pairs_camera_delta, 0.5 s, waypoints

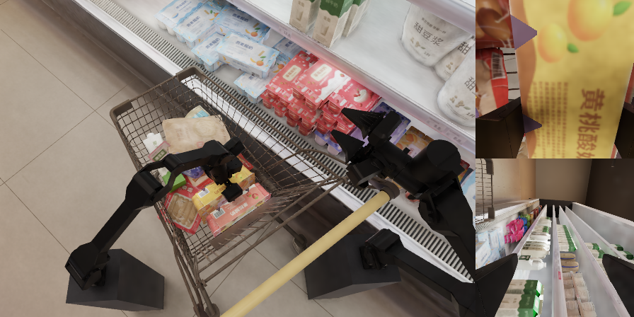R 215 -72 705, -72 -63 29, -3 -39 -92, 86. L -54 105 1236, 9 52 85, 58 66 -47, 57. Camera 1206, 0 -44 -90

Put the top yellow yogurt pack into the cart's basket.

L: position x=+1 y=+0 z=+2 rotation rx=+0.2 ry=-0.2 rz=-0.1 grip=-41
